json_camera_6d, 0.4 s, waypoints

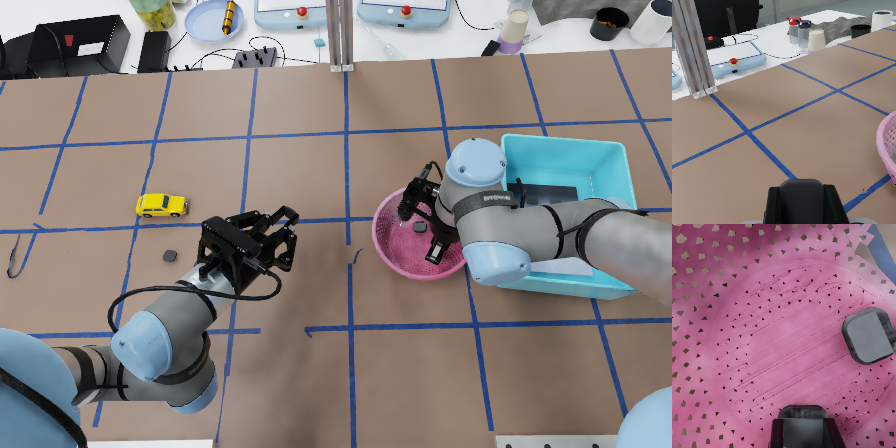R 211 51 826, 5 43 90, 50 -80 35, 24. L -85 -12 691, 51 -56 65, 83 52 -21, 25. Camera 806, -5 -42 -91
{"right": {"position": [0.211, 0.051, 0.826], "rotation": [-0.867, -0.432, 0.250, 0.496, -0.795, 0.348], "gripper": 0.024}, "left": {"position": [-0.085, -0.012, 0.691], "rotation": [0.217, -0.649, -0.729, 0.830, 0.516, -0.212], "gripper": 0.025}}

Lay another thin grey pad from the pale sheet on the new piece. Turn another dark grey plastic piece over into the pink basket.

{"right": {"position": [0.210, 0.043, 0.811], "rotation": [-0.868, -0.431, 0.246, 0.494, -0.798, 0.344], "gripper": 0.038}, "left": {"position": [-0.053, 0.004, 0.682], "rotation": [0.083, -0.545, -0.834, 0.856, 0.467, -0.220], "gripper": 0.000}}
